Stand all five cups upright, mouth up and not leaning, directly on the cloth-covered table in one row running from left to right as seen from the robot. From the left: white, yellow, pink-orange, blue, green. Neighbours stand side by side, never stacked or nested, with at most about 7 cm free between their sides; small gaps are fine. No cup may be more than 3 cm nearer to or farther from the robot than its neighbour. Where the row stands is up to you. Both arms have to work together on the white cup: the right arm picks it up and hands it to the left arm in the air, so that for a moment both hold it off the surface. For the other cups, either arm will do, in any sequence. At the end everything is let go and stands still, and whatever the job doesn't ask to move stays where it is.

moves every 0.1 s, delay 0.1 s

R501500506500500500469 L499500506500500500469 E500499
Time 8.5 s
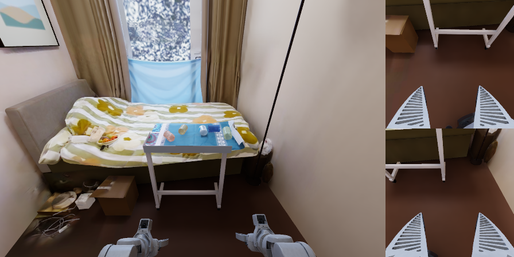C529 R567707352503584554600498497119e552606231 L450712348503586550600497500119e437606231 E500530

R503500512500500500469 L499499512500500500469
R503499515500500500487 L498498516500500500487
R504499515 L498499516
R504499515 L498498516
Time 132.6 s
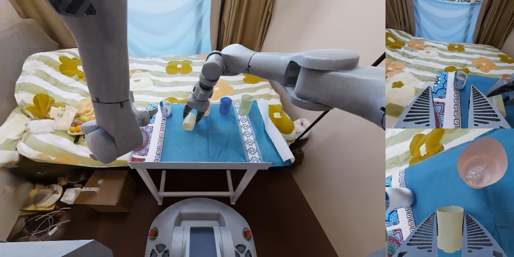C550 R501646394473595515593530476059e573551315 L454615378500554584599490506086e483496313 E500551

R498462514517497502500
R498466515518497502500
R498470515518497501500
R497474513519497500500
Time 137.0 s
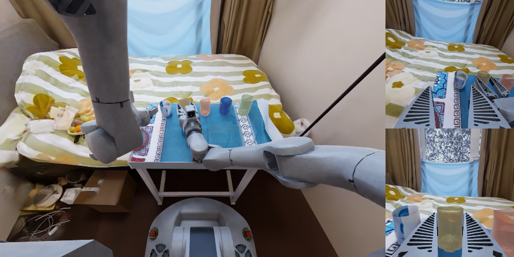C550 R493640416479513597598499521059e567587287 L454615378500554584599490506086e483496313 E500551

R501499502501501501500
hold
hold
hold
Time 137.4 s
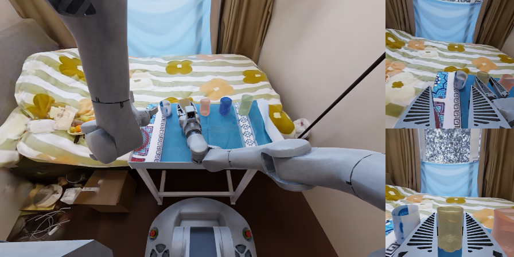C550 R493640417480512597598500520059e566588286 L454615378500554584599490506086e483496313 E500551

hold
R500499501501500500530
R500499500501500500530
R500498500500500500516
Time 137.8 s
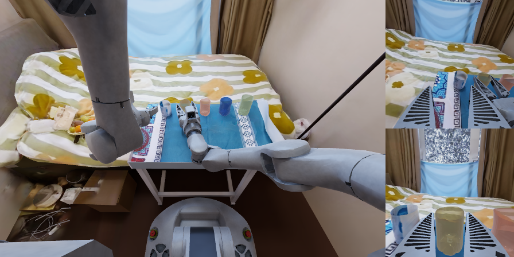C550 R493641417480512597598499520085e565588286 L454615378500554584599490506086e483496313 E500551

R500498500
R502498502
hold
hold
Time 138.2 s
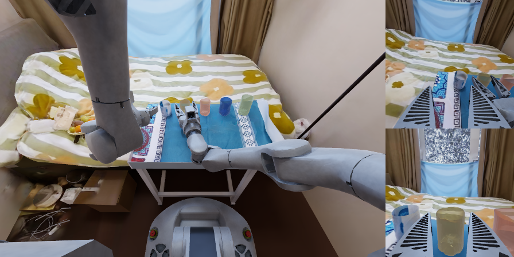C550 R493640417480512597598500520087e567587287 L454615378500554584599490506086e483496313 E500551

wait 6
R501492492
R503484484
R508474481
R513468481
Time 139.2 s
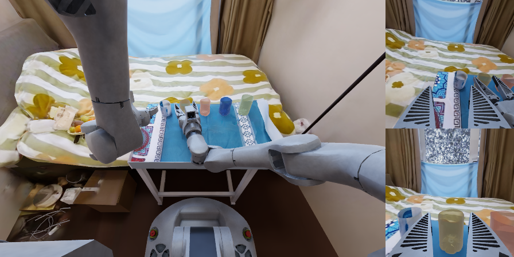C550 R494634411480512597598500520087e576585289 L454615378500554584599490506086e483496313 E500551

R517462487e542490503
R519459492e540492496
R522471493
R519474495
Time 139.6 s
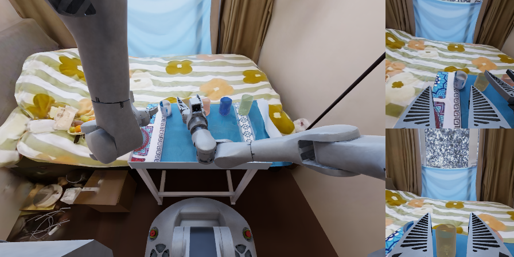C550 R500620406479513597598500521087e590581291 L454615378500554584599490506086e483496313 E500551

R511481500
R505497499
R501502499
hold
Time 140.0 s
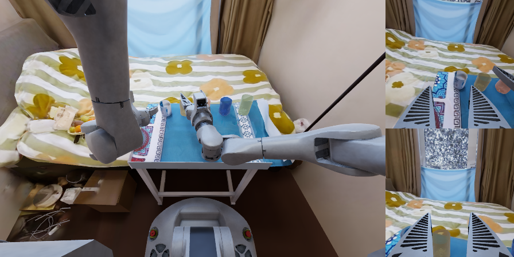C550 R503615406480512597598499521087e595579290 L454615378500554584599490506086e483496313 E500551

hold
hold
hold
hold
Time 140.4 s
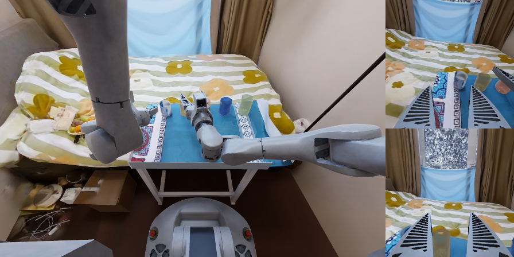C550 R503615406480512597598499520087e595579290 L454615378500554584599490506086e483496313 E500551

hold
hold
hold
hold
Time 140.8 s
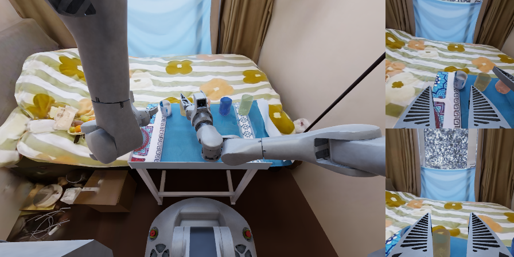C550 R503615406480512597598500520087e595579290 L454615378500554584599490506086e483496313 E500551

hold
hold
hold
hold
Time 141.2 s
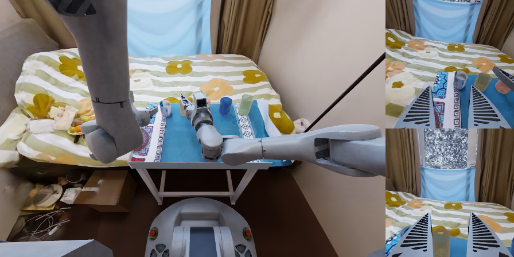C550 R503615406480512597598500520087e595579290 L454615378500554584599490506086e483496313 E500551

done
